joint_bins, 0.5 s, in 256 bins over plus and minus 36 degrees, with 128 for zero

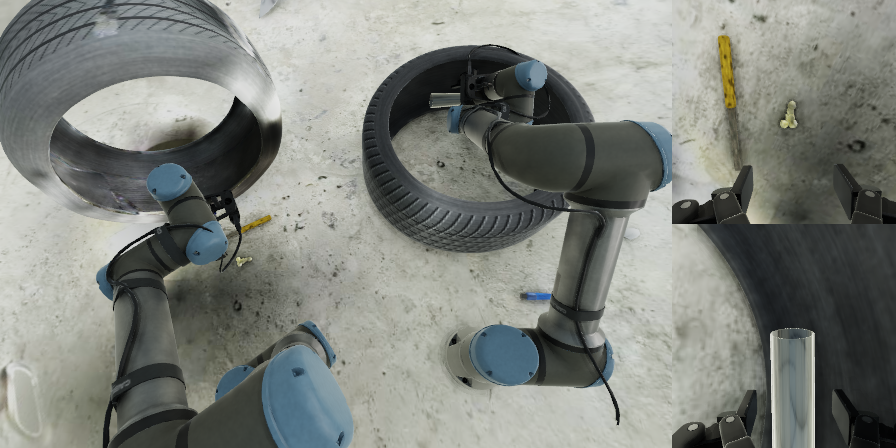R joints -100 -136 -84 -17 114 -92, 806 -439 71, 57 34 -75, 81 -13 57, 66. L joints -64 -76 -127 -65 96 100, 376 341 171, -2 8 -100, -96 -28 0, 70. Camera 12 2 994, 40 2 -92, -14 -99 -9

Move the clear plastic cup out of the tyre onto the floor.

129 121 134 130 127 129 192 128 128 128 128 128 128 204
